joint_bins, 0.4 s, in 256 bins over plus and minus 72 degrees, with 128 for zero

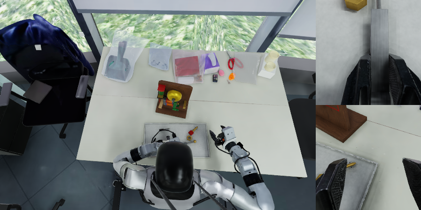R joints 43 -74 -35 -36 74 12 12, 248 -225 146, 81 37 -46, 41 -91 0, 60. L joints -30 35 -47 -36 -37 62 -2, 183 -42 15, 22 -69 -69, -95 -31 1, 17. Camera -33 51 1038, 41 2 -91, 4 -100 -1

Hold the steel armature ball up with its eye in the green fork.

128 128 128 128 128 128 128 183 126 124 137 119 119 144 132 7
